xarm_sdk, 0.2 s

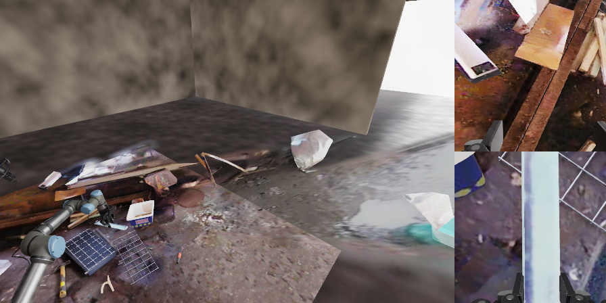R 779 -72 81, 9 -19 -98, -89 -46 1, 35. L 376 535 441, 48 1 -87, 0 -100 -2, 87. Camera 373 -1721 1436, 66 60 -44, 67 -74 0
right.set_servo_cartesian([779.0, -71.8, 80.5, 179.5, -11.8, -62.3])
right.set_gripper_position(344)
left.set_servo_cartesian([376.4, 535.2, 440.7, -179.0, -29.0, -0.7])
left.set_gripper_position(848)

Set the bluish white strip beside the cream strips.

right.set_servo_cartesian([767.7, -70.4, 144.8, 179.6, -11.8, -62.3])
right.set_gripper_position(0)
